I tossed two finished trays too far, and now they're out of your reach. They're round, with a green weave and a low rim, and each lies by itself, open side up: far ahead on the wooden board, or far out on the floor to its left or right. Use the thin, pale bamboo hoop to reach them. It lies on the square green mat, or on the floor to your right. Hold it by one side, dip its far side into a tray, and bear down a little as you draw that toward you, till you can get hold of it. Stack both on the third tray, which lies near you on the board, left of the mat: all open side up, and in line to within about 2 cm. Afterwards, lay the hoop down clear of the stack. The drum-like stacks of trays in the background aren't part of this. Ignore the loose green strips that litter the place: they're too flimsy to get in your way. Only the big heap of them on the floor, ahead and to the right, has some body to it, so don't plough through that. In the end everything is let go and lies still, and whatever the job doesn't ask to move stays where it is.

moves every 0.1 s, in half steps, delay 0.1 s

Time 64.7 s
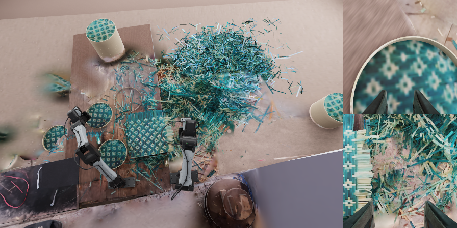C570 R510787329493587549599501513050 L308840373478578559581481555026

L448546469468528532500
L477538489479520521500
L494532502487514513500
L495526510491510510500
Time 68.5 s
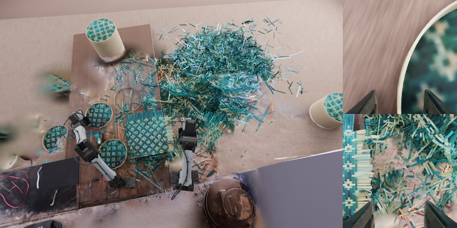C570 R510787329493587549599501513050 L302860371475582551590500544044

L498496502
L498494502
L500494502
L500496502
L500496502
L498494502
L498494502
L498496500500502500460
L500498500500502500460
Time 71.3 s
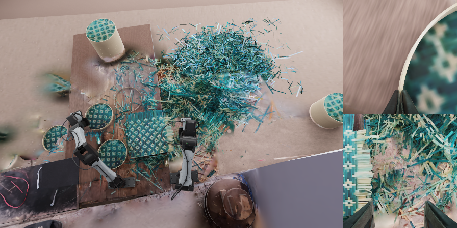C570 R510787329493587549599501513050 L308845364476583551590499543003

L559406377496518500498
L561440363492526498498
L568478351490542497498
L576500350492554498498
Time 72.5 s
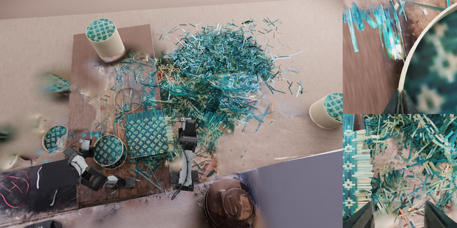C570 R510787329493587549599501513050 L336844311511583554599494489003

L516516503512512507498
L510506505510506505498
L510500503508504500498
L514500501506502498498
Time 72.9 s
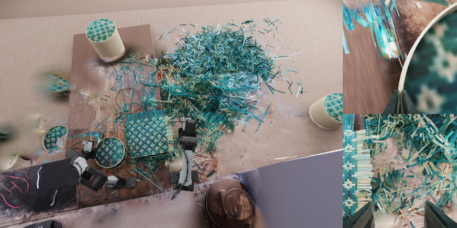C570 R510787329493587549599501513050 L337847311511582557599498483003

L516500497504502496498
L516502495
L514500497
L508496498
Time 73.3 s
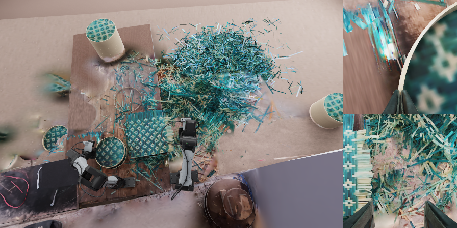C570 R510787329493587549599501513050 L338848311512581558598498482003

L504494498
L502494498
L502496498
hold
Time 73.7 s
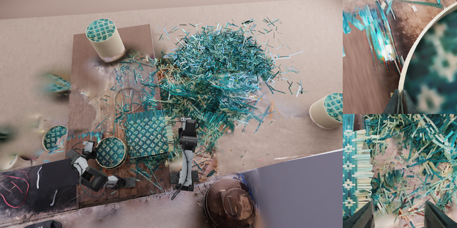C570 R510787329493587549599501513050 L339847311512580559598498482003

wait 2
L500512496496500502498
L498522494496500504498
L494534492494500506498
L488542493493500510498
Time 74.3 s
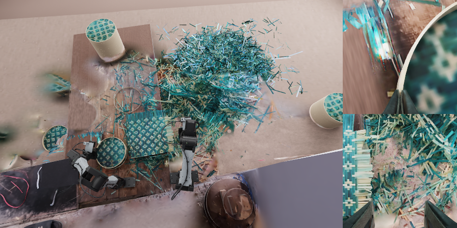C570 R510787329493587549599501513050 L340848310513580558598497482003

L484542495493500512498
L482544497493498510498
L484534499494498508498
L484522501496498506498
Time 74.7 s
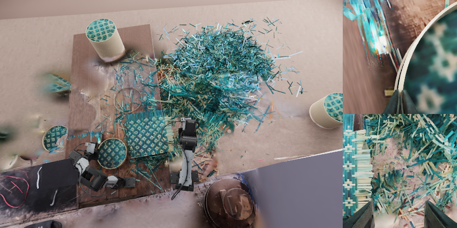C570 R510787329493587549599501513050 L340853309511581557598499482003

L486516501496498506498
L488514499496498504498
L490516497494498504498
L492516498494498502498
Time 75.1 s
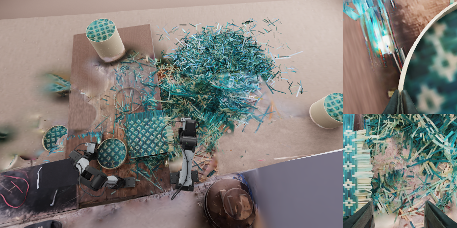C570 R510787329493587549599501513050 L339853310510581558598501482003

L492514498
L494508498
L494504500
L494502500
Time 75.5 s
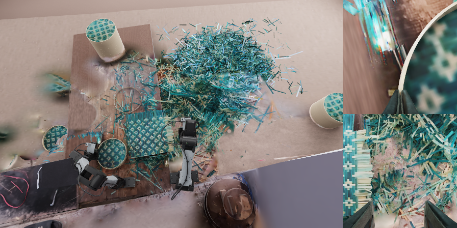C570 R510787329493587549599501513050 L338855309510582557598500483003

L494502500
L494502500
L494502500
L494502500
L494502500
L496502500
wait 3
L498486496500502502530
L498472492500502502530
L501446486500502500521
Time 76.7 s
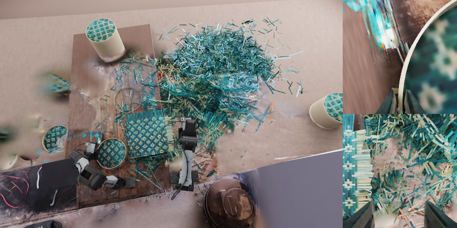C570 R510787329493587549599501513050 L337855308507584554599502483031

L505420486
L491406485502492496500
L481408485500484494500
L453430487495464490500
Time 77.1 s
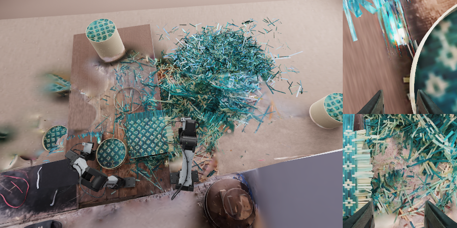C570 R510787329493587549599501513050 L333847307504585553599505485032

L430450490489446485500
L400470495487426483500
L382488496485412483500
L372494493489402487500
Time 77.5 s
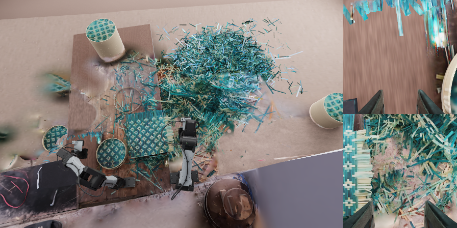C570 R510787329493587549599501513050 L318840307491588546599505509032

L366490491492396492500
L364484491500394500500
L360480489506392504500
L363480485511392511500
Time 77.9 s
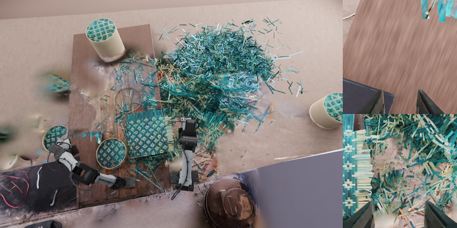C570 R510787329493587549599501513050 L297842306473591530584507553032

L365480483515392513500
L371478481519394517500
L373476479523394521500
L379480479527400525500
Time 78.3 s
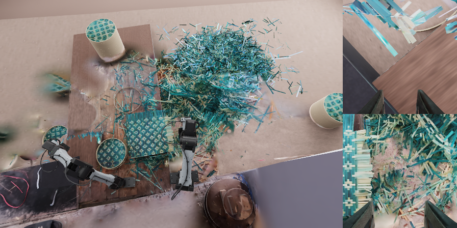C570 R510787329493587549599501513050 L276842304454588514548511587032

L383484480529404528500
L386510490527420525500
L388532500525432523500
L397566515519454515500
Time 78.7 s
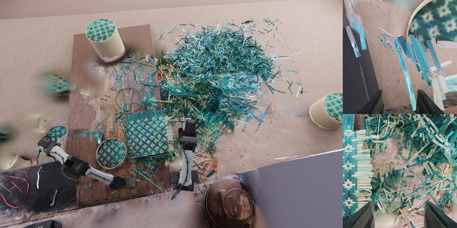C570 R510787329493587549599501513050 L255845304439579497502506600032

L407588523514470509500
L429586522510484505500
L445574519508490502500
L472534508508494502500
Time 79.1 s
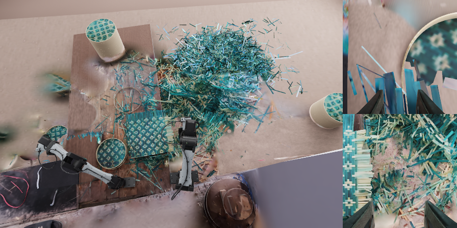C570 R510787329493587549599501513050 L243863308437577492491503600032

L482498505508496502500
L492480500508496502500
L492476500508496502500
L496480498506496500500
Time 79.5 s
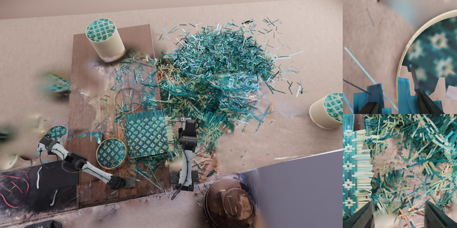C570 R510787329493587549599501513050 L241865309437577492490503600032

L496482498506498500500
L498486498
L500492498
L502492500
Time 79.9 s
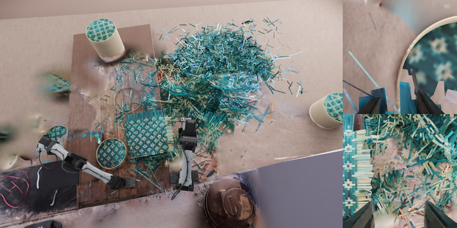C570 R510787329493587549599501513050 L240864308436576492489501599032

L504492504
L502492506
L502490504
L500490504
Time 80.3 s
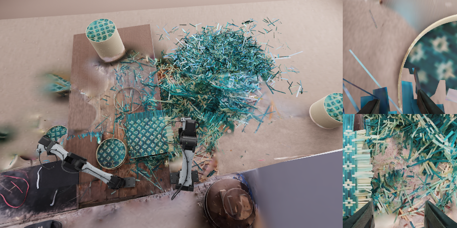C570 R510787329493587549599501513050 L241864308437577492489501599032

L500490502
L500490502
L500490502
L500490502
L494506500
L490524497
L486546497
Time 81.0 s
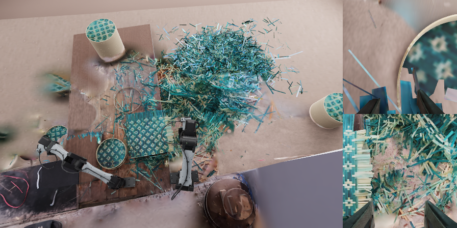C570 R510787329493587549599501513050 L241864308437577493489500599032

L480568495
L480580495
L482594493
L490584493
